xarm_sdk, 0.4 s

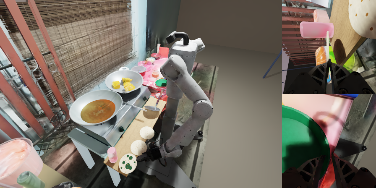R 117 -436 225, -8 0 -100, -96 -26 8, 18. L 65 578 257, 77 59 -24, -19 -15 -97, 4. Camera -119 907 1103, 33 -71 -62, -91 -42 0
right.set_servo_cartesian([117.2, -435.5, 225.4, 175.5, 1.1, -75.2])
right.set_gripper_position(191)
left.set_servo_cartesian([65.1, 578.2, 257.3, -104.1, 0.1, -52.5])
left.set_gripper_position(36)

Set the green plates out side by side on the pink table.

right.set_servo_cartesian([118.4, -435.5, 225.5, 176.0, 0.8, -75.2])
right.set_gripper_position(0)
left.set_servo_cartesian([65.1, 578.1, 257.2, -104.1, 0.1, -52.5])
left.set_gripper_position(0)
